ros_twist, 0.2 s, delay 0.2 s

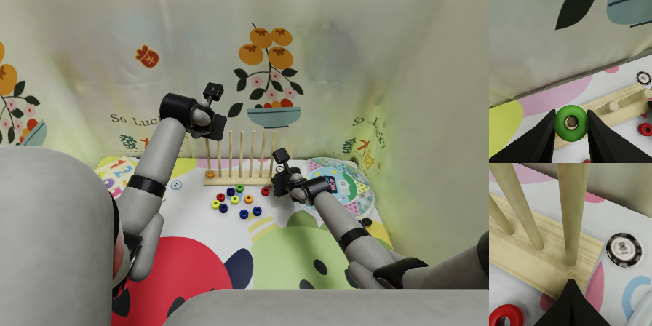R 618 -52 23, 67 36 -65, 47 -88 0, 0. L 643 138 222, 66 -24 -71, -35 -94 -1, 27. Base. Camera 67 60 667, 70 0 -71, 0 -100 1

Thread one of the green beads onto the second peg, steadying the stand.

right_twist: {linear: {x: 0.000, y: 0.000, z: 0.000}, angular: {x: 0.00, y: 0.00, z: 0.00}}
right_gripper: {position: 0.000}
left_twist: {linear: {x: 0.010, y: 0.001, z: -0.014}, angular: {x: 0.01, y: -0.03, z: 0.00}}
left_gripper: {position: 0.024}
cmd_vel: {linear: {x: 0.000, y: 0.000}, angular: {z: 0.00}}
